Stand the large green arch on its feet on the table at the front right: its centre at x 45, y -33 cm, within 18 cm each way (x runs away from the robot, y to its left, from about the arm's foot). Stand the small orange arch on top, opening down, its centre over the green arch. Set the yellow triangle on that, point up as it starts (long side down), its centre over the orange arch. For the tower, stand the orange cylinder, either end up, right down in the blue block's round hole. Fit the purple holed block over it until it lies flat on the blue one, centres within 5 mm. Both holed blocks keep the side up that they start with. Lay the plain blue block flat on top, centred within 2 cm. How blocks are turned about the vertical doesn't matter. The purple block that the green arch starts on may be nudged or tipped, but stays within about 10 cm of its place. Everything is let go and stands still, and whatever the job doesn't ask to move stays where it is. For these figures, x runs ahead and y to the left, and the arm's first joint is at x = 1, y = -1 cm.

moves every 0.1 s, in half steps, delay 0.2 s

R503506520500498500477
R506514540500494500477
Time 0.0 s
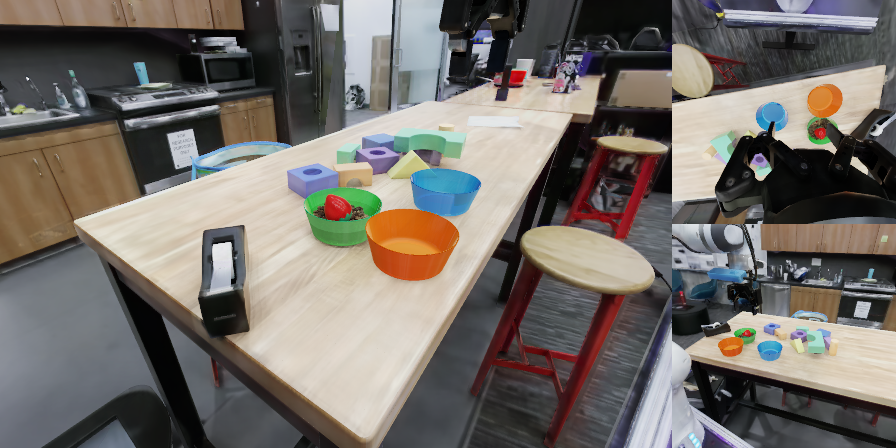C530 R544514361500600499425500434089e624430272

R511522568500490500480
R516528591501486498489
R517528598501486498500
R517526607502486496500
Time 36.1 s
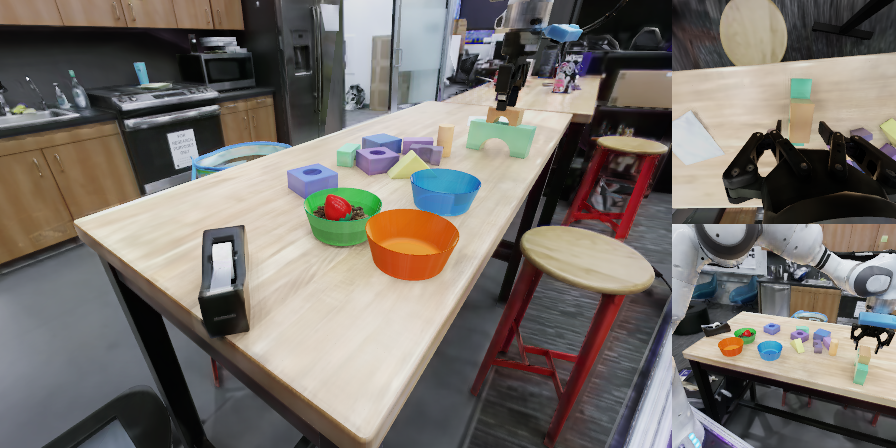C530 R607540465500600501432501426068e594447348

R424460447499476502500
R419498440497470501500
R418526433497468501500
R420536434499468502500
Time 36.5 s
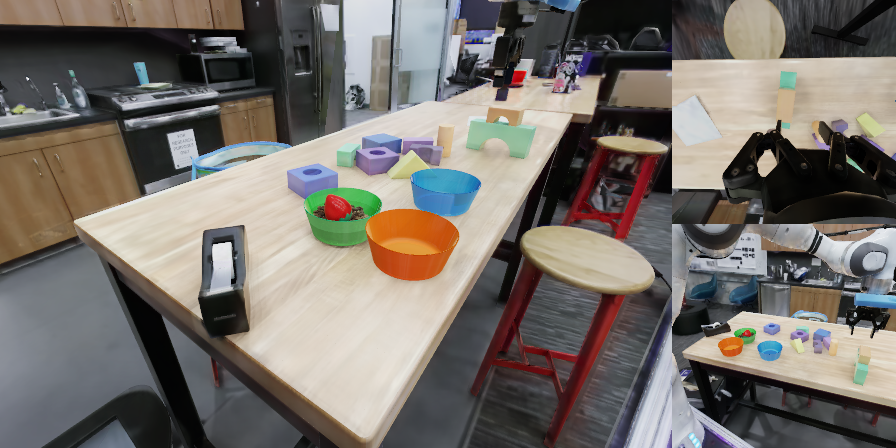C530 R598527461500600501438501421068e593442342

R423538437501468503500
R445528450503474504500
R445526450504474502500
R441526450504472502500
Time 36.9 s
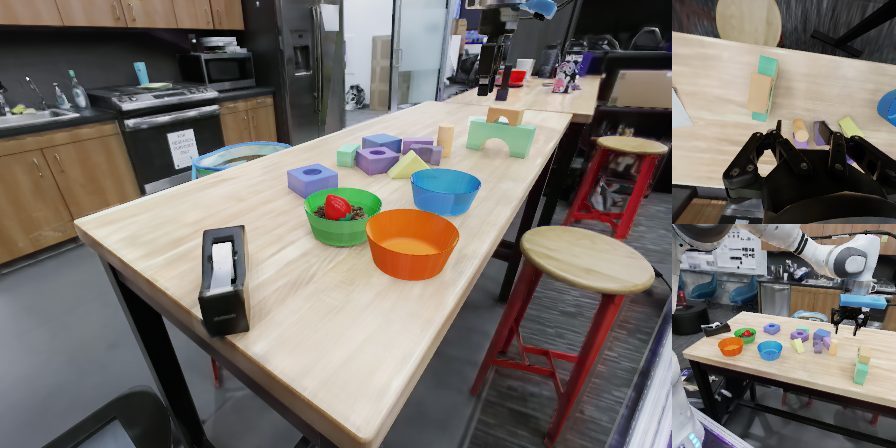C530 R586532453501600498450499414068e591439337

R430528444503470504500
R441522454503476504500
R441524454503476504500
R440524451505474503500
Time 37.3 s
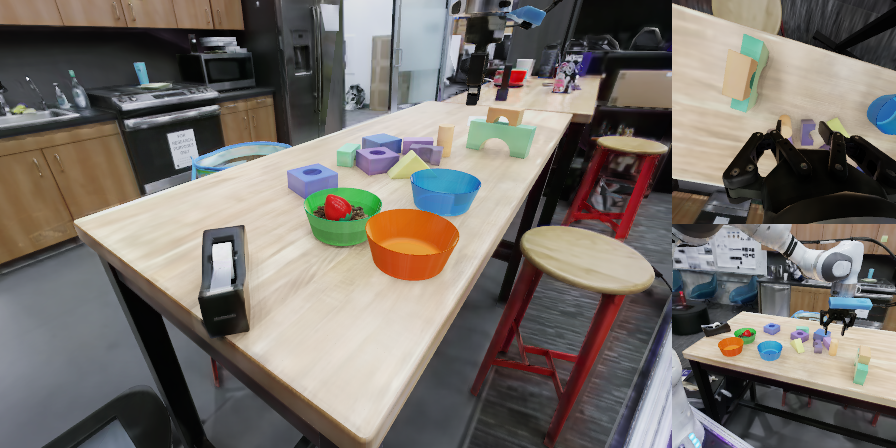C530 R577535446501600498460499408068e591437333

R433528448505470503500
R445522454504474502500
R443522453504474502500
R441524454503474504500
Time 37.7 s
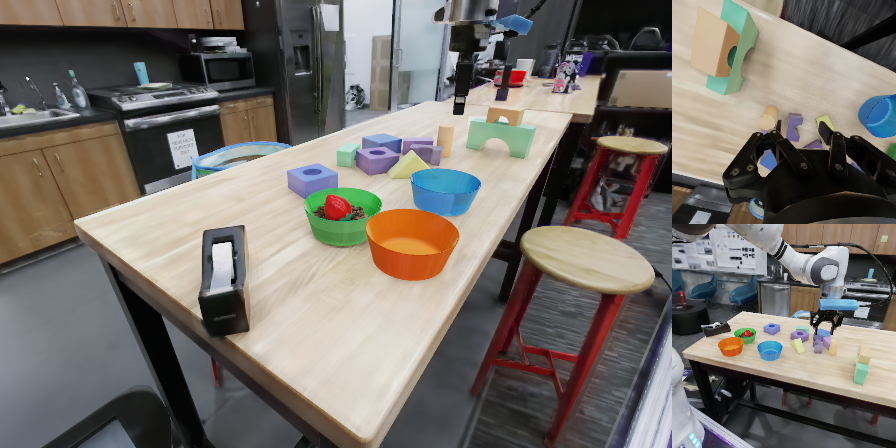C530 R567539440501600498471499404068e590435329

R432526449503470504500
R445522459504476502500
R445522459504476502500
R449520461504476502500
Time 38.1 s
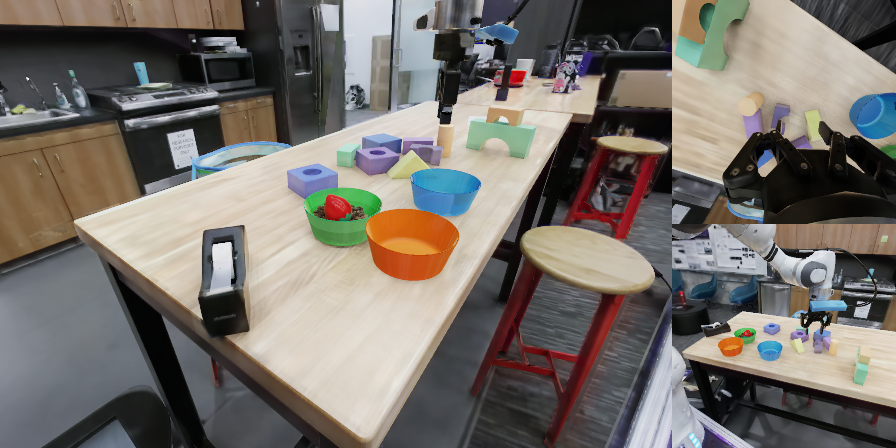C530 R558543433501600498482498402068e589434327

R450520462503476504500
R456518464503478504500
R465514472504482505500
R474510477505486503500
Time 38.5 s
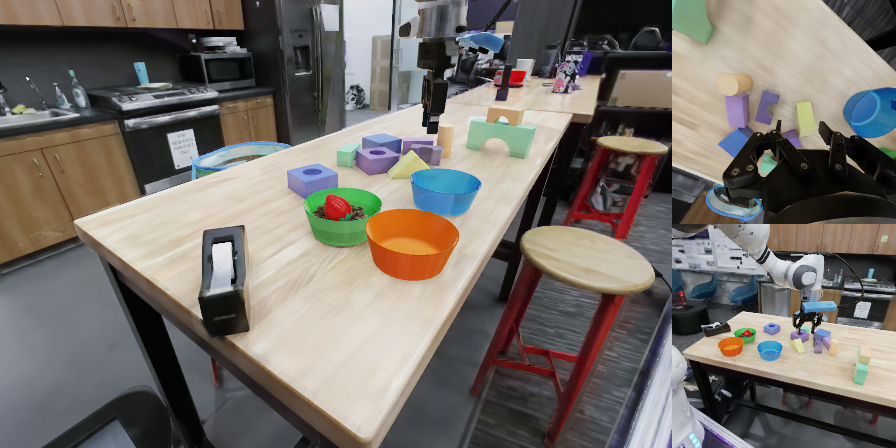C530 R550546428501600498492498400068e587434325

R478508481504488502500
R482506483504488502500
R481506485503488504500
R483506486503490504500
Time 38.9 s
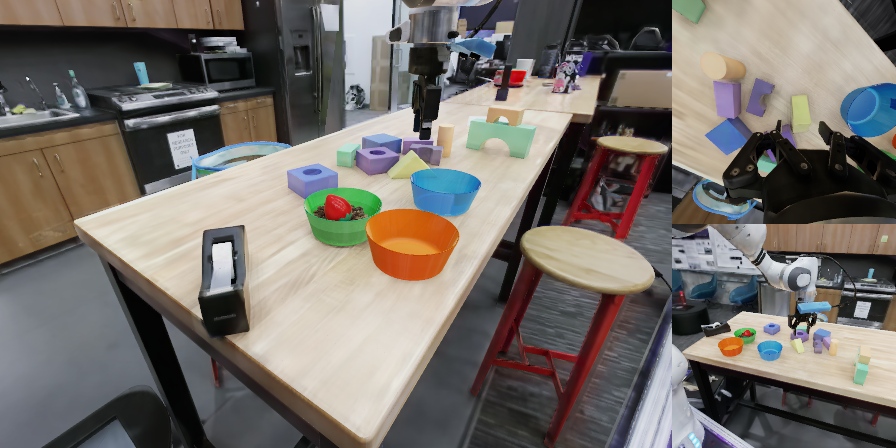C530 R545547424501600498498498400068e587434324

R484506487503490504500
R483506486503490504500
R488504489503492504500
R490502493504494502500
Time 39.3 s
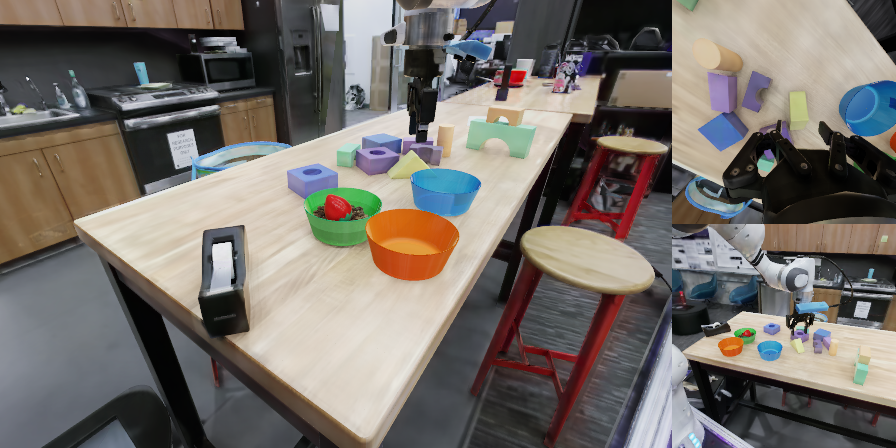C530 R543548423501600498501498400068e586434324

R496502495504494502500
R497500496504496502500
R497500496503496504500
R497500496503496504500
